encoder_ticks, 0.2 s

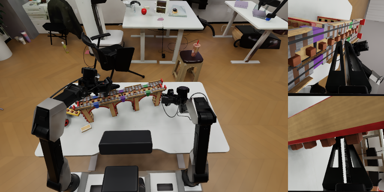R joints 2 126 -59 -41 37 -78, 498 -209 87, 67 66 -33, 56 -16 81, 5. L joints -18 117 -98 15 -34 -66, 446 73 237, 50 -73 -47, 20 -43 88, 3. Camera -86 -54 804, 62 -4 -78, -4 -100 1
2072,3486,1378,1586,2472,1164,5,1846,3376,933,2221,1659,1301,3

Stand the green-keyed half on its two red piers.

2081,3483,1383,1582,2460,1170,5,1846,3376,933,2221,1659,1301,3
